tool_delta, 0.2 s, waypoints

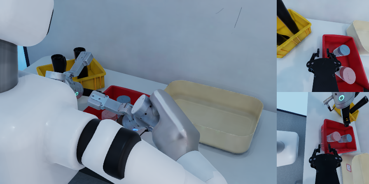R -80 748 897, -44 70 56, 40 -40 82, 34. L -147 745 1100, 42 58 70, 89 -13 -43, 30. Camera 831, 0 56 83, 100 0 0

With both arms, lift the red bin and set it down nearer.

R539480446499520500536 L526500437499521499540
